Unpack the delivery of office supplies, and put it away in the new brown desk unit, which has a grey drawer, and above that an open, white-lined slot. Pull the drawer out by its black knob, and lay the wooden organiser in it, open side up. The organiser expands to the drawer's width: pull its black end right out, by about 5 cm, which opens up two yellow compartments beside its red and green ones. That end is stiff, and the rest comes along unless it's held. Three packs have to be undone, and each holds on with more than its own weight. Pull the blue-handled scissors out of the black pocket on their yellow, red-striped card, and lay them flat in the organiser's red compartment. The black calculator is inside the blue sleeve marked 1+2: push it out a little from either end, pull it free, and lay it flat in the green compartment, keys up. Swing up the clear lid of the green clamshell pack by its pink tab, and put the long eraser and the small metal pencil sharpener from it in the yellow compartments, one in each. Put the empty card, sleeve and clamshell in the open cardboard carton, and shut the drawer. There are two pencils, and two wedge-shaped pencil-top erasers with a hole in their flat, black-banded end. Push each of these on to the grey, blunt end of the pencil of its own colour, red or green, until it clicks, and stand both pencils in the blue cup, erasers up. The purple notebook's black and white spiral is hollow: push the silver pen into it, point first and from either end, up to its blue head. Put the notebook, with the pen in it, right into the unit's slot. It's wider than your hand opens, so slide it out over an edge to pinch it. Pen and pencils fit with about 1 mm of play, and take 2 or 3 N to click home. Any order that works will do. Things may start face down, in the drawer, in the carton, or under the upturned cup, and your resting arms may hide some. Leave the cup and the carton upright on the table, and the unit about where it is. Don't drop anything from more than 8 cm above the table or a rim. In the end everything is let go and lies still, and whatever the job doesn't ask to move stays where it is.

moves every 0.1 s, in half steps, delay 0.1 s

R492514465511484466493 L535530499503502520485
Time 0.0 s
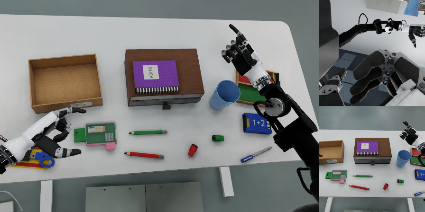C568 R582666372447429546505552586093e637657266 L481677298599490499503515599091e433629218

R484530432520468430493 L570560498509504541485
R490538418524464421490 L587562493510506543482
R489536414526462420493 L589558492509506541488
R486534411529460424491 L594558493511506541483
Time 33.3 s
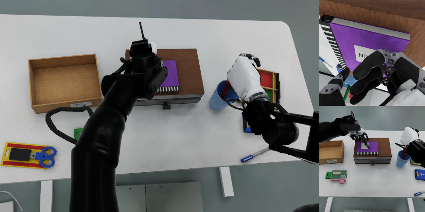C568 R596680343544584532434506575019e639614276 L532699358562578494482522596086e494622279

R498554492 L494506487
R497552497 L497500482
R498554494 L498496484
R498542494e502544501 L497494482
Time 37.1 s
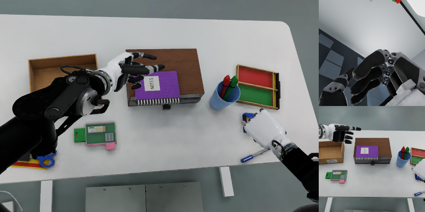C568 R608703301490599496448498586034e667625246 L524656334585477547486577562052e446612255

R533578429474520519495 L501564450451456443490
R524582452480518518500e506530478 L514590453446458455488
R517584471485516514500e501544489 L521612457445460465492
R506550484492508508500 L532614466452466478500
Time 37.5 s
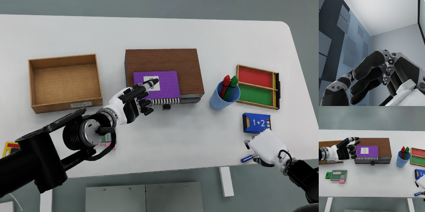C568 R612717293478597487458503591031e669628242 L525670327558475577498595532037e445622254

R500516492 L538618473459472488500
L541614485465476495500
L541614489470476498500
L536602503477480500500
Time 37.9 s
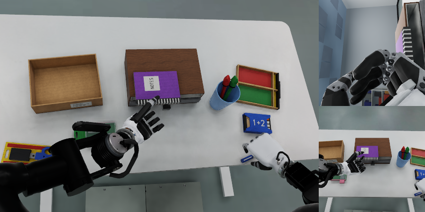C568 R612719292477596485459504591031e669630241 L531693325539494592499600507037e452635260

L534596510482484501500
L521554509492490500500
L514518498
L504502499
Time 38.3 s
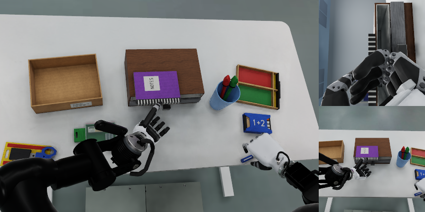C568 R612719292477596485459504591031e669630242 L535704326532502595498600499037e459643263

hold
hold
R500510500 L500502508
R499520498 L498500517
R500520494 L498498515
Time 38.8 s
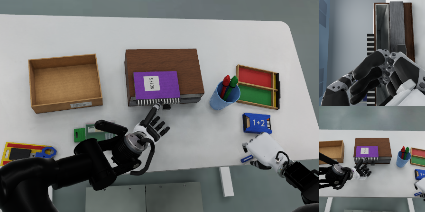C568 R612721292477596485458504591031e668631242 L534705328532502595498600498037e460643263

R501516496 L500496515
R501512498 L499498513
R501512498 L499498513501498502500e509486512
R501514498e499518490 L499498513e510484514
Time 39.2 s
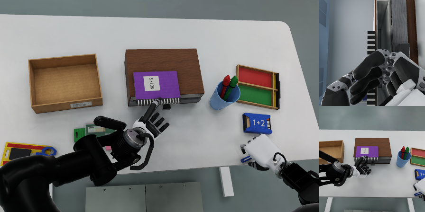C568 R611723292476596485458504591031e668633242 L534705330531503595498600497037e461642264

R503510497e501516487 L503492512
R502506493 L504496505
R501502498
R501506498502500499484
